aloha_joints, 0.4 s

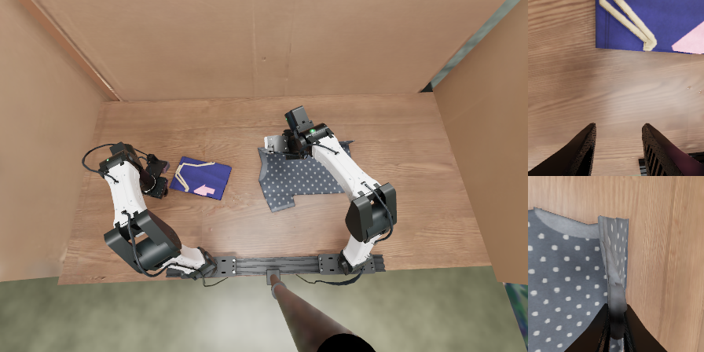R joints 24 111 94 -51 -8 -70, 416 -41 155, 33 28 -90, 93 5 36, 12. L joints 31 99 80 -72 -1 44, 259 416 135, -1 0 -100, -21 -98 1, 39. Camera 29 39 930, 33 0 -94, -2 -100 -1
[0.546, 1.723, 1.391, -1.261, -0.023, 0.768, 0.42, 0.420, 1.929, 1.639, -0.892, -0.147, -1.222, 0.13]

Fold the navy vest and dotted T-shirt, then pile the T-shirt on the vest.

[0.546, 1.723, 1.391, -1.261, -0.023, 0.768, 0.43, 0.426, 1.907, 1.631, -0.881, -0.129, -1.197, 0.00]
